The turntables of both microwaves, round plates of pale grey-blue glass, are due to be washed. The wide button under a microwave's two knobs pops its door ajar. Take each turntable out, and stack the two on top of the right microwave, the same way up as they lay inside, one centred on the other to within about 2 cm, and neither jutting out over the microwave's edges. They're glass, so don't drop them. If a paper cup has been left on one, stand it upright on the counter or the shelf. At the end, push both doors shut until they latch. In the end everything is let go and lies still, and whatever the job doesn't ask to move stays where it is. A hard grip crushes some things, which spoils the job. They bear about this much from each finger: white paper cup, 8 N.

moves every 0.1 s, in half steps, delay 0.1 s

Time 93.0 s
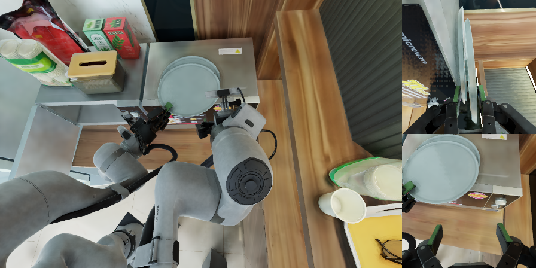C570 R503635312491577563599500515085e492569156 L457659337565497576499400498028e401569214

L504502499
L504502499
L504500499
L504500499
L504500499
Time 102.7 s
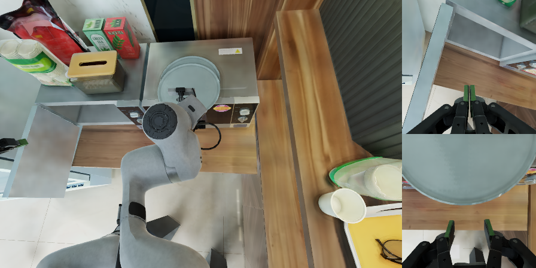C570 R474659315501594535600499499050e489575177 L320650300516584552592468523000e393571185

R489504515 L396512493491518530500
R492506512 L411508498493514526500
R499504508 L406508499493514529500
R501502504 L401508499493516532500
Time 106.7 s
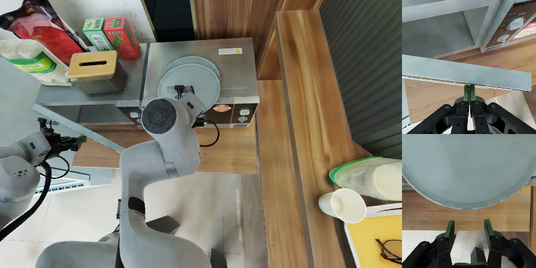C570 R472659317500594534600500499050e489576179 L365672311525582551595489470000e387575178

L552494592507508496500
L536494582507506499500
L528496591507508499500
L524496599507508499500
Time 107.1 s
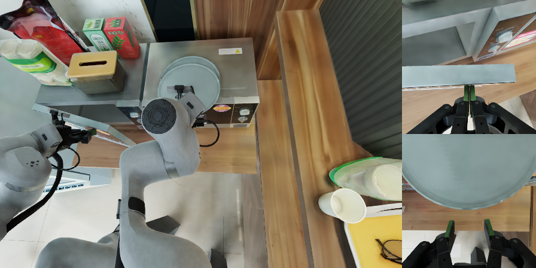C570 R472659317500594534600500499050e489576179 L374672319530580552593487466000e384573184

L519496596507508499500
L511498595506508501500
L502498591507506502500
L495498589507504502500
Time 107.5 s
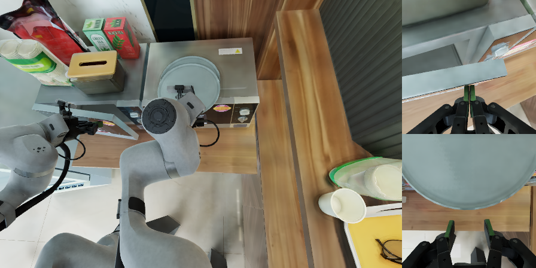C570 R472659317500594534600500499050e489576179 L378672329534579552591485462000e382571194

L494498588505504503500
L493498583505504503500
L494498578505506503500
L495494569505504503500
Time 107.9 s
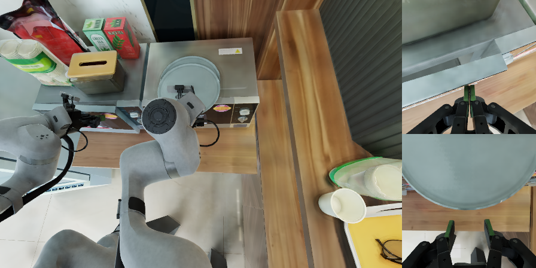C570 R472659317500594534600500499050e489576179 L378674335536578551591484461000e382570202

L495486566507502505500
L495482566507500505500
L495480563507500505500
L494480562507500505500
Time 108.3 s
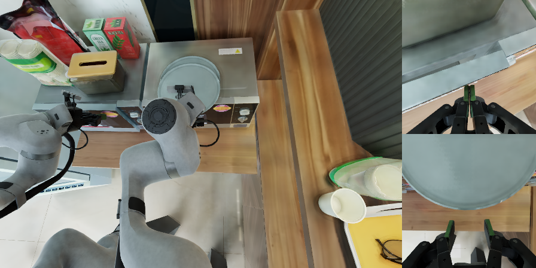C570 R472659317500594534600500499050e489576179 L378674337537578550590484460000e383570205

L495480561508500506500
L494480556508500506500
L495480553508500506500
L494474521507500505500
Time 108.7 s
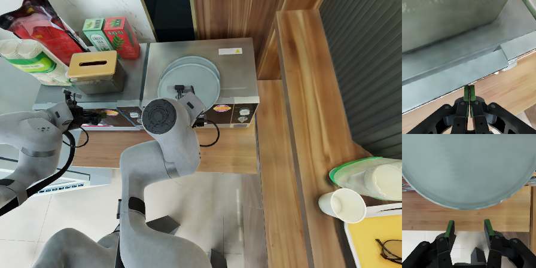C570 R472659317500594534600500499050e489576179 L378674338536579550590484460000e384570206

L492466491508500504500
L492460462508500504500
L492448447507498502522
L495436440508496501522
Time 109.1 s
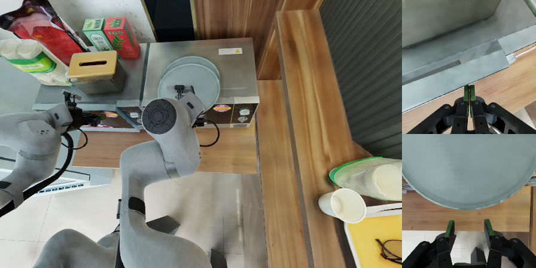C570 R472659317500594534600500499050e489576179 L377673334535580549590486459003e383571201

L500434443510498500540
L505438447509498498532
L506446454506500498540
L508454462503500497535
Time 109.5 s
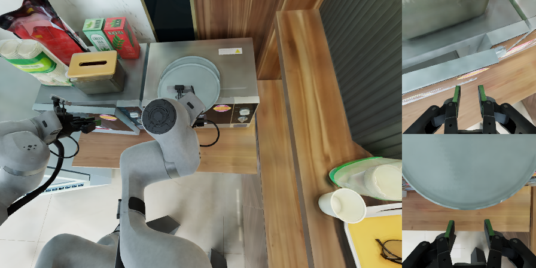C570 R472659317500594534600500499050e489576179 L376665326534578552591487459037e382572188

L507460471503500497527
L504472483502500499518
L504476486502500499530
L504480489502500499522
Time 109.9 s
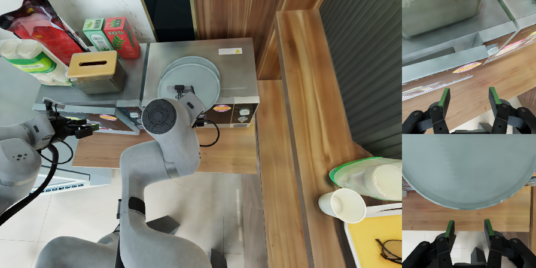C570 R472659317500594534600500499050e489576179 L376661322535578552590487459065e383574180

L502480490500500500521
L502478490501500502513
L501476489
L502478490
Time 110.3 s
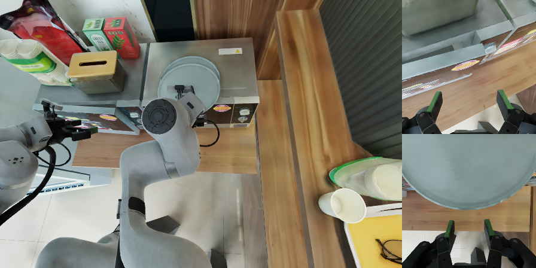C570 R472659317500594534600500499050e489576179 L376659320535578552590487459086e384575178

L502482493
L503486497
L504488502
L503490503
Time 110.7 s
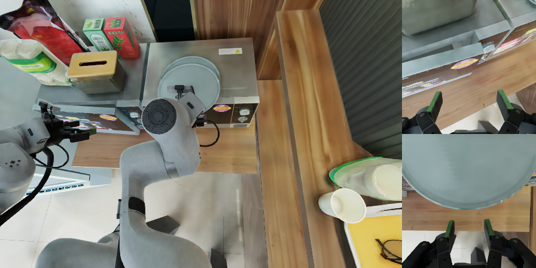C570 R472659317500594534600500499050e489576179 L376658318535578552590487459086e384576176

L504492505
L503492503
L501494504
L500494503
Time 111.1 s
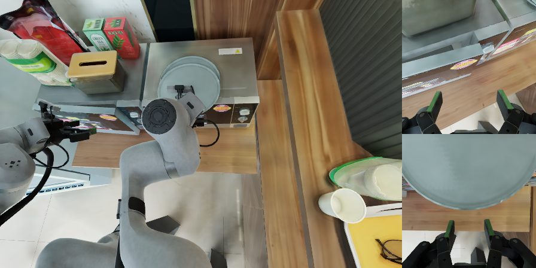C570 R472659317500594534600500499050e489576179 L377658318534578552590488459086e385576175

L500496503
L500498503
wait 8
L505514512499500498479
L509528524499500498479
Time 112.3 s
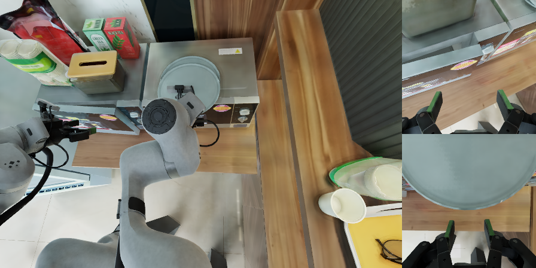C570 R472659317500594534600500499050e489576179 L377657319535578553590488459083e384576176

L511542532499498498461
L510550541502498499470
L508554545503498500460
L507554546504498502467
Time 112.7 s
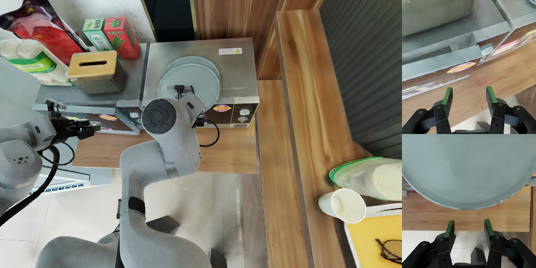C570 R472659317500594534600500499050e489576179 L380663322536578551590486459046e382574181

L505554550504498502460
L502554553504498502465
L495542561503500503473
L489532566504500505482
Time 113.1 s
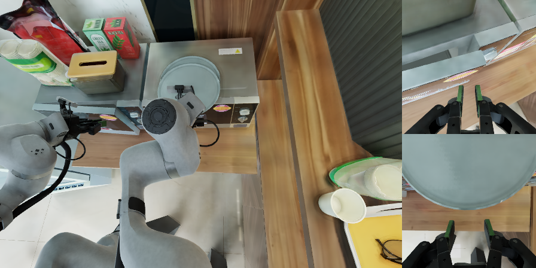C570 R472659317500594534600500499050e489576179 L383669328537577551590484459009e380572190

L485520570504498505491
L485514570504498505500
L483512552502498506500
L482510551502498506500
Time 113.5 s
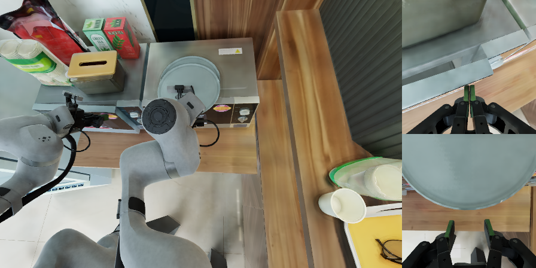C570 R472659317500594534600500499050e489576179 L383671334537578551590484459000e381571199

L483504555505498506500
L484502557507498505500
L485500554505498506500
L482500548505498506500
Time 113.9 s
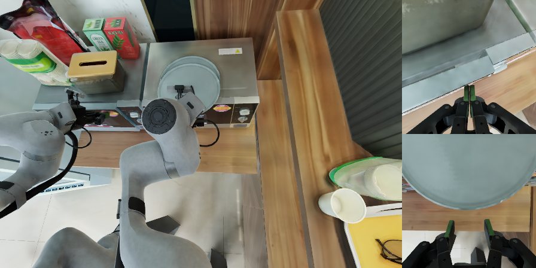C570 R472659317500594534600500499050e489576179 L384672338537578551590484459000e382570204

L482500541505498506500
L482500535504498505500
L482498535505496503500
L482496538507496505500
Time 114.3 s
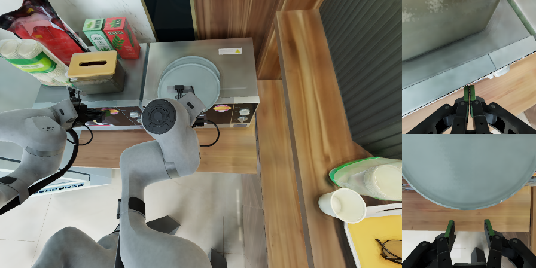C570 R472659317500594534600500499050e489576179 L384673339537578550589484458000e383570206

L483496542507496505500
L483494545506496508500
L484494547506496508500
L484492550506496508500
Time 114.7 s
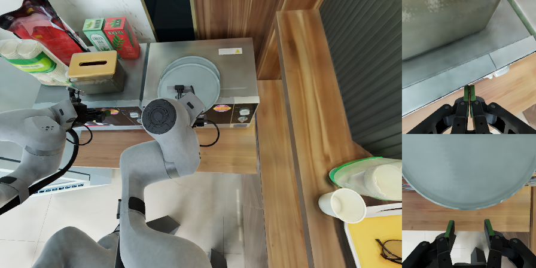C570 R472659317500594534600500499050e489576179 L384673339538578549589483458000e383570207

L483492552508496506500
L483490552508496506500
L483488552509494508500
L483488552508494509500
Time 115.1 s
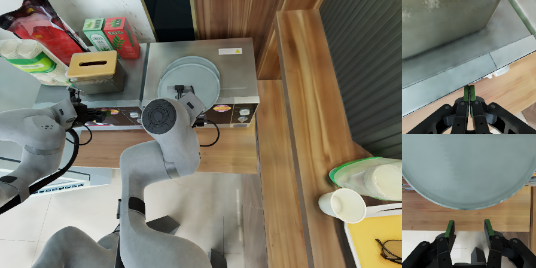C570 R472659317500594534600500499050e489576180 L384674339539578549589482458000e383570207

L483486552508494509500
L483486552508494509500
L483486552508494509500
L483486552508494509500
L483486552508494509500
L483486552508494509500
L483486552508494509500
R503512510 L482482522508494509500
R505522522 L482476494508494509500
R507528528 L481472474509494508500
R506520542 L478462448509492505514
R503510554 L479458421510494502514
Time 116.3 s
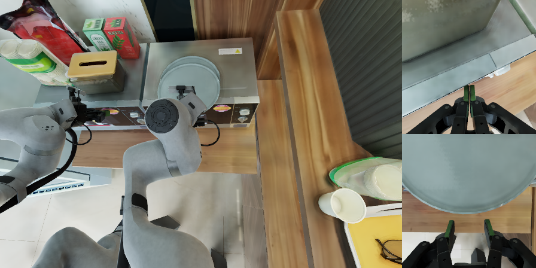C570 R473663319499594534600501499050e489578182 L382671339536579549590485458003e383570203

R502502566 L481460417508496501529
R502498568 L486460423507496499520
R503498567 L491462432504498499536
R505498569 L495466440503498497529
